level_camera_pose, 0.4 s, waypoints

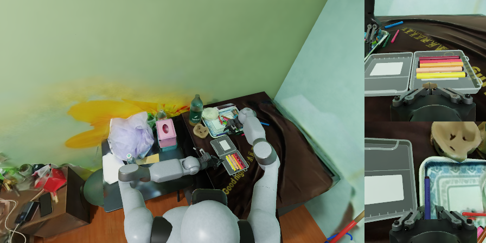R 326 1165 815, -26 93 24, -29 -31 90, 23. L 285 1163 579, 79 51 35, 40 1 -92, 1. Camera 1187, 0 78 62, 100 0 0
R581791454474593524471469590023 L571791395579551535540501408001

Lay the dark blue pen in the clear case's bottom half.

R581791454473593524471468590022 L571792394578552534540500408002
